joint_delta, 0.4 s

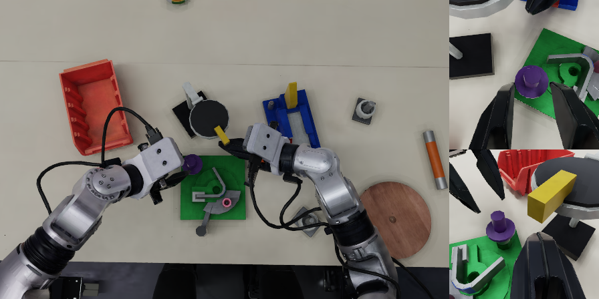R joints -37 -20 20 1 13 32 50, 319 36 100, 25 90 -35, 96 -27 -2, 0. L joints -32 69 -24 -24 -50 47 -32, 284 112 96, 34 -63 -69, -88 -47 -1, 29. Camera 146 33 851, 21 0 -98, 2 -100 0

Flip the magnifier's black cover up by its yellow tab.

R425484457391547673494500 L500500500501500500500501
